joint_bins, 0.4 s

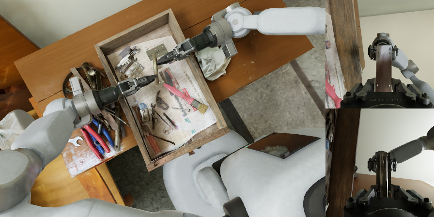R joints -11 49 -62 84 -54 33 40, 425 78 167, -1 100 5, -12 -5 99, 24. L joints 155 39 -58 -79 -126 25 79, 392 119 164, -7 -100 -5, -11 -4 99, 32. Camera 179 198 906, 15 -8 -99, -47 -88 0

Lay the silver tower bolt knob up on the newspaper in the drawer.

138 131 114 128 135 121 130 60 128 128 128 128 128 128 128 37
